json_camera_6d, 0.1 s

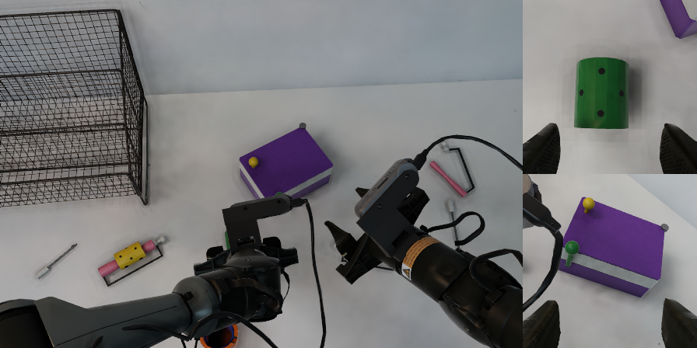R 119 52 674, -44 -32 84, 69 -72 9, 56. L -28 124 767, -9 0 100, 98 -15 9, 54. Camera 783, 0 -49 -87
{"right": {"position": [0.119, 0.052, 0.674], "rotation": [-0.573, -0.622, -0.534, 0.693, -0.716, 0.090], "gripper": 0.056}, "left": {"position": [-0.028, 0.124, 0.767], "rotation": [-0.146, -0.989, -0.013, 0.985, -0.147, 0.091], "gripper": 0.054}}

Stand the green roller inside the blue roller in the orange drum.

{"right": {"position": [0.119, 0.052, 0.674], "rotation": [-0.573, -0.622, -0.534, 0.692, -0.716, 0.090], "gripper": 0.057}, "left": {"position": [-0.034, 0.125, 0.793], "rotation": [-0.152, -0.988, -0.007, 0.985, -0.152, 0.081], "gripper": 0.053}}
